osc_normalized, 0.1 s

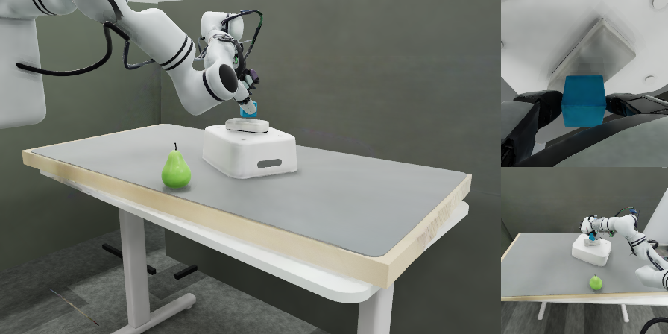R 548 36 158, 21 -27 -94, 79 61 0, 37, tips -11 36 155, -11 99 162, -17 65 85, -34 67 76, -52 69 66. Camera -564 -546 347, 85 44 -28, 46 -89 0

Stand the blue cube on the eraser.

[-0.002, -0.001, -0.014, 0.000, 0.000, 0.000, 1.00, 0.000, 0.000, 0.000, 0.000, 0.000, 0.000, 0.000, 0.000, 0.000, 0.000, 0.000, 0.000, 0.000, 0.000, 0.000]
